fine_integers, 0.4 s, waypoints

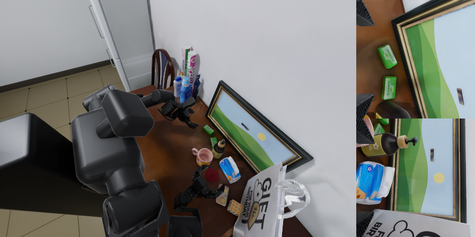R 373 -233 189, 95 11 -28, 12 -99 -1, 108. L 465 114 193, 71 -20 -67, -29 -96 -2, 108. Camera 89 -313 949, 29 53 -80, 88 -47 0
37322,-23307,18900,-24515,-1322,-18318,10767,46511,11412,19297,27520,-4208,12191,10775

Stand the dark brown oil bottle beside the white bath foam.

37320,-23300,18909,-24528,-1339,-18317,10764,46063,-4120,14219,27331,-4072,12245,10796
